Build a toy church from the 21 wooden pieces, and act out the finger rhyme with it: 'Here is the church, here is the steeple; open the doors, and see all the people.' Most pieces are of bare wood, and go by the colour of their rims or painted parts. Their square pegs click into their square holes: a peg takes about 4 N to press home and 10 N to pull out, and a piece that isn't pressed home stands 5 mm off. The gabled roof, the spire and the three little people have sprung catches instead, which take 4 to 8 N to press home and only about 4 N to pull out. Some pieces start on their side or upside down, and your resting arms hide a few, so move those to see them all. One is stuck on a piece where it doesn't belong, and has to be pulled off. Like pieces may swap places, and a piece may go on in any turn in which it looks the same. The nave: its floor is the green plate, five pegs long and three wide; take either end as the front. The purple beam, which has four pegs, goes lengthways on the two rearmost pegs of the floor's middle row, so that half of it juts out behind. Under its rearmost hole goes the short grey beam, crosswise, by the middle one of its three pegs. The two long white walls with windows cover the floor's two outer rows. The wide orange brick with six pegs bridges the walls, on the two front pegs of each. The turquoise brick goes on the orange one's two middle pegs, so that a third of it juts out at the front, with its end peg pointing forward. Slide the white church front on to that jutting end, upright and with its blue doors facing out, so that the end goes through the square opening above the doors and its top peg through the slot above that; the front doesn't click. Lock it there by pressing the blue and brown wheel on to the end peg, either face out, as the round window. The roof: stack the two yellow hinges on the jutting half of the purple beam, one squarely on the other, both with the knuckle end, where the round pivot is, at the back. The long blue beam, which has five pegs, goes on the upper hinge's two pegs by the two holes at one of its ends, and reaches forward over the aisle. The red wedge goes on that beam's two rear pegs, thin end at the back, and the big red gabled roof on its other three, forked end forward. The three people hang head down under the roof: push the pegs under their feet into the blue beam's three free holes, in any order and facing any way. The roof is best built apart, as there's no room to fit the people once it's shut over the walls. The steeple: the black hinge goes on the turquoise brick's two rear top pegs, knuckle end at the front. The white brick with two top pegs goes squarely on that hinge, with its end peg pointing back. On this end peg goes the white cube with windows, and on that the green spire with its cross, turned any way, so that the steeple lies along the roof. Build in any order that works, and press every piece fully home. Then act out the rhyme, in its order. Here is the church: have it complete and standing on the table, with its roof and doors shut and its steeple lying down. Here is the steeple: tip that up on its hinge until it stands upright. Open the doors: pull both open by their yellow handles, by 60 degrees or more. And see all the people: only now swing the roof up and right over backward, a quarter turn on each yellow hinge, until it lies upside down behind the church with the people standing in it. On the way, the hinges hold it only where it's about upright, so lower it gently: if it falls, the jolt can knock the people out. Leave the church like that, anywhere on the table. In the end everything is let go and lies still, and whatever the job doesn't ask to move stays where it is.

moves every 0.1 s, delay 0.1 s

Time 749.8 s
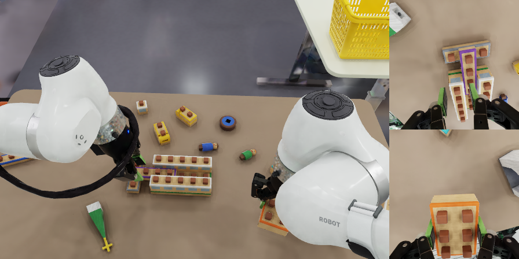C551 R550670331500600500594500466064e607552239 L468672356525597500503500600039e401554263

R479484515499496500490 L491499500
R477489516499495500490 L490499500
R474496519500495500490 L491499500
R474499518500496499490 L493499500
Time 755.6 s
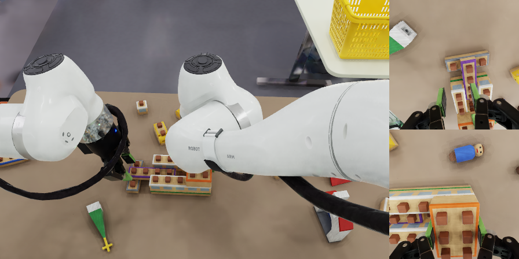C551 R506679364500600500600500496066e573563278 L461671357525597500504499600047e400554262

R500500500500500500507 L512502520503506505500
R500496500 L515502526503507506500
R500493500 L515502527503507506500
R501482499 L515502527503507506500
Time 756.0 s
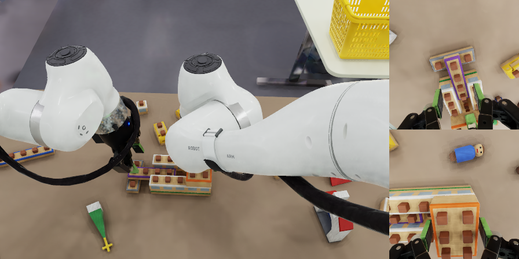C551 R505679364500600500600500496075e573562278 L466671365519598502513495599052e402555268

R503475498 L515501526503507506500
R508475493 L515501526503508506500
R512481490 L515501527503508507500
R517491486 L516502527503508507500
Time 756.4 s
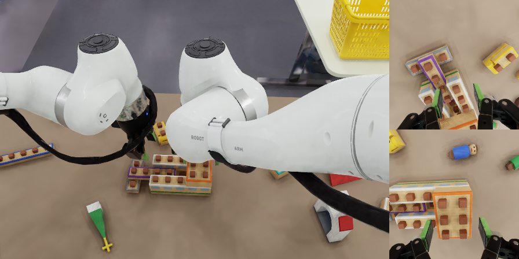C551 R507670363500600500600500496075e576560274 L472671375512599505525492596052e406558279

R520495484 L516501527503507507500
R522498483 L514501527502507506500
R521499483 L514501527502507506500
R520499483 L516502527502508507500
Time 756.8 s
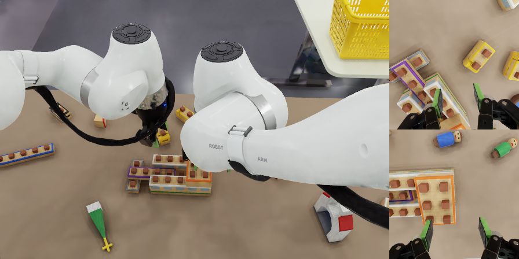C551 R514667356500600499600500496075e582556268 L478672385504600508537491592052e411563288

R520499484 L516502527502508507500
R520498485 L515501527502508507500
R520499485 L514501528502508507500
R520499484 L515501527502508507500
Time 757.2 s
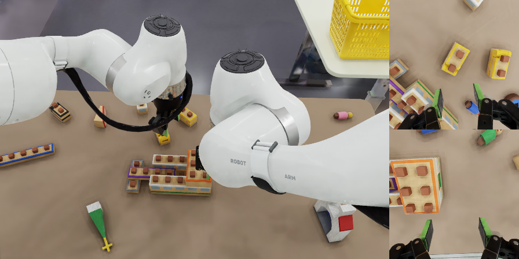C551 R521667350500600499600500496075e587554262 L484672394497599511547492588052e416569296

R520499484 L517501527501507507500
R519498485 L515501527501507507500
R517499487 L514501527501507507500
R510500492 L509501517501505504500
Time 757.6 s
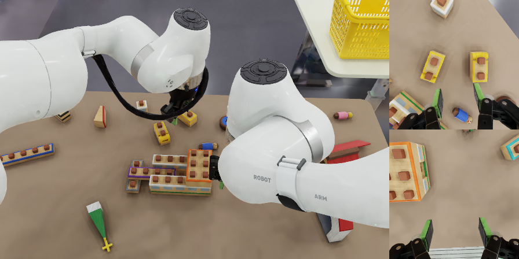C551 R528666344500600499600500496075e593552255 L490672404489598514558495581052e423578304

R508500494 L508501515500504504500
R508500495 L506500515500504504500
R510499493 L509501517501504504500
R507499495 L507503511501502503500
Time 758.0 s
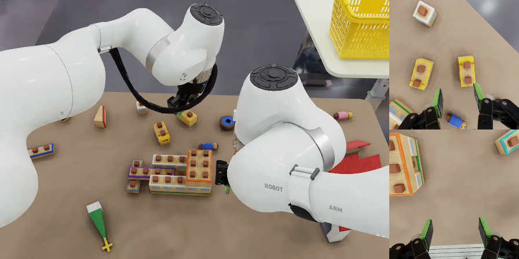C551 R532666340500600499600500496075e596552251 L494672411484597516565498576052e428587309

R504500497 L502503508501502502500
R504501498 L502503508
R504501498 L503506508500501502500
R504499498 L503507508500501502500
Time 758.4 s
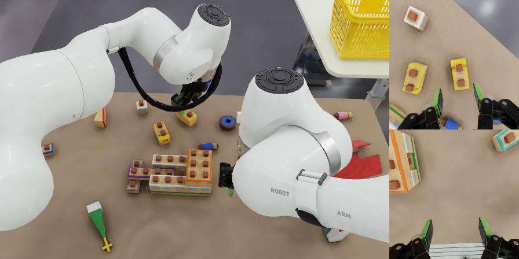C551 R533666339500600499600500496075e598552250 L496674414482597517567499574052e431592311

R503499498 L503504506
R504500498 L501504504
R504500497 L499505503500501501500
R504500498 L500505503
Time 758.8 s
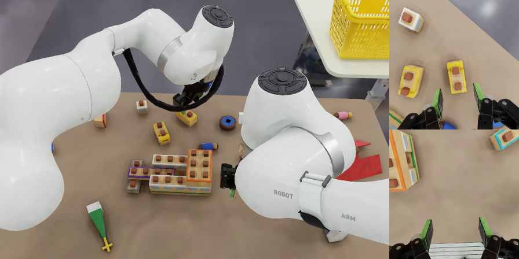C551 R534666338500600500600500496075e598552249 L496675416481597517568500574052e433595312

R502500499 L500503503
hold
hold
hold
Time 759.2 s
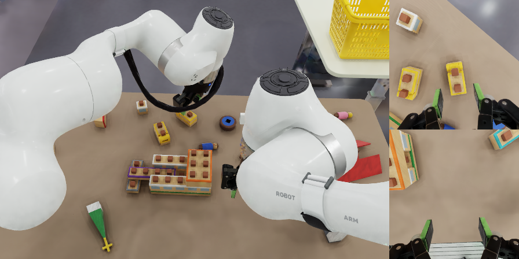C551 R534666338500600500600500496075e599552248 L496676416481597517568501573052e433596313

L499506500
L499512500
L498519502
L497520504
L498514504
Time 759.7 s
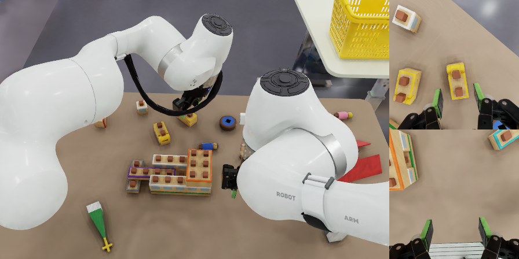C551 R535666338500600500600500496075e599552248 L496681416480597517568501573052e433597313

L498511503
L499510502
L498511503
L499510503
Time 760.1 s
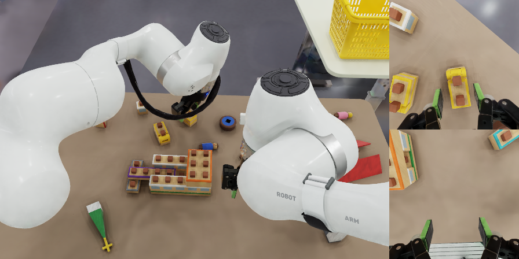C551 R535666338500600500600500496075e599552248 L495686417480597517568501573052e433598314

L499506503
L499507502
L499508502
L499509502
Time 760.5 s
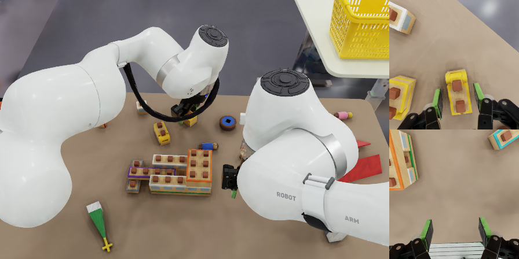C551 R535666338500600500600500496075e599552248 L494689418480597517568501573052e433599315

L500505502
L500502501
hold
hold
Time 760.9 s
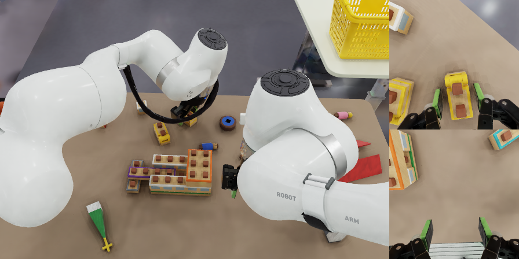C551 R535666338500600500600500496075e599552248 L494690418480597517568501573052e433600315

hold
R502501502500502500476 L500500501501500500460
R504501505500504500476 L500500501501501500460
R509502512500509500477 L500500500500500500460
R513504517500513500488 L500500500500500500462
